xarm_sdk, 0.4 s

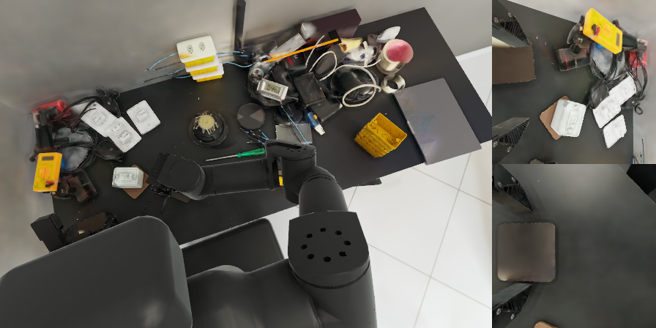R 310 20 -4, 0 0 -100, 64 77 0, 105. L 275 268 101, 62 0 -79, 0 -100 0, 105. Camera 105 -143 887, 24 -8 -97, -31 -95 0
right.set_servo_cartesian([309.8, 19.9, -3.5, -179.9, -0.2, 140.1])
right.set_gripper_position(827)
left.set_servo_cartesian([274.7, 267.6, 101.0, 179.8, -38.1, 0.3])
left.set_gripper_position(824)

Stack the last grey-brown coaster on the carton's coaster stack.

right.set_servo_cartesian([317.4, 10.4, 44.0, -180.0, -0.1, 140.0])
right.set_gripper_position(822)
left.set_servo_cartesian([276.1, 256.5, 98.9, 180.0, -37.0, -1.6])
left.set_gripper_position(821)
